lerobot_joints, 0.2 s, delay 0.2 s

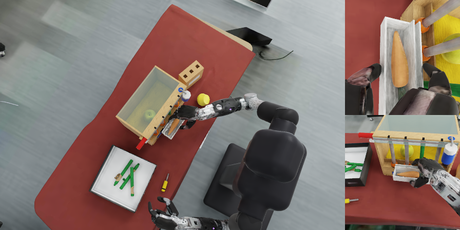R joints -34 -23 33 -95 47 40 29, 425 -62 94, 47 42 -78, 88 -17 44, 63, tips 20 -4 141, 23 82 146, 4 36 87, -12 31 84, -31 30 83. L joints -3 9 24 -128 -32 30 -33, 353 311 243, 84 -50 -21, 54 71 46, 36, tips 14 15 141, 13 74 147, 15 37 84, 30 31 80, 47 27 75. Camera 324 192 1409, 10 -21 -97, -91 -42 0
{"right_j1.pos": -34.1, "right_j2.pos": -22.8, "right_j3.pos": 33.4, "right_j4.pos": -95.3, "right_j5.pos": 47.4, "right_j6.pos": 39.5, "right_j7.pos": 29.1, "right_grip.pos": 62, "right_thumb_x.pos": 19.7, "right_thumb_y.pos": -4.3, "right_thumb_z.pos": 141.2, "right_index_x.pos": 23.2, "right_index_y.pos": 81.8, "right_index_z.pos": 146.4, "right_middle_x.pos": 4.2, "right_middle_y.pos": 36.0, "right_middle_z.pos": 87.4, "right_ring_x.pos": -12.2, "right_ring_y.pos": 30.9, "right_ring_z.pos": 84.3, "right_little_x.pos": -30.7, "right_little_y.pos": 30.2, "right_little_z.pos": 82.5, "left_j1.pos": -3.2, "left_j2.pos": 8.5, "left_j3.pos": 24.4, "left_j4.pos": -128.5, "left_j5.pos": -31.9, "left_j6.pos": 30.2, "left_j7.pos": -33.1, "left_grip.pos": 35, "left_thumb_x.pos": 13.6, "left_thumb_y.pos": 14.9, "left_thumb_z.pos": 140.6, "left_index_x.pos": 12.8, "left_index_y.pos": 74.1, "left_index_z.pos": 146.6, "left_middle_x.pos": 14.5, "left_middle_y.pos": 37.0, "left_middle_z.pos": 84.0, "left_ring_x.pos": 29.7, "left_ring_y.pos": 30.7, "left_ring_z.pos": 79.9, "left_little_x.pos": 46.6, "left_little_y.pos": 26.9, "left_little_z.pos": 74.9}

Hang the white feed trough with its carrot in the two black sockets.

{"right_j1.pos": -34.3, "right_j2.pos": -22.0, "right_j3.pos": 32.8, "right_j4.pos": -92.9, "right_j5.pos": 47.6, "right_j6.pos": 38.0, "right_j7.pos": 27.5, "right_grip.pos": 16, "right_thumb_x.pos": 19.7, "right_thumb_y.pos": -5.0, "right_thumb_z.pos": 141.1, "right_index_x.pos": 23.2, "right_index_y.pos": 81.7, "right_index_z.pos": 146.4, "right_middle_x.pos": 4.2, "right_middle_y.pos": 36.0, "right_middle_z.pos": 87.4, "right_ring_x.pos": -12.2, "right_ring_y.pos": 30.9, "right_ring_z.pos": 84.3, "right_little_x.pos": -30.7, "right_little_y.pos": 30.2, "right_little_z.pos": 82.5, "left_j1.pos": -3.2, "left_j2.pos": 8.5, "left_j3.pos": 24.4, "left_j4.pos": -128.5, "left_j5.pos": -31.9, "left_j6.pos": 30.2, "left_j7.pos": -33.1, "left_grip.pos": 41, "left_thumb_x.pos": 13.6, "left_thumb_y.pos": 15.5, "left_thumb_z.pos": 140.5, "left_index_x.pos": 12.8, "left_index_y.pos": 73.6, "left_index_z.pos": 146.5, "left_middle_x.pos": 14.5, "left_middle_y.pos": 37.0, "left_middle_z.pos": 84.0, "left_ring_x.pos": 29.7, "left_ring_y.pos": 30.7, "left_ring_z.pos": 79.9, "left_little_x.pos": 46.6, "left_little_y.pos": 26.9, "left_little_z.pos": 74.9}
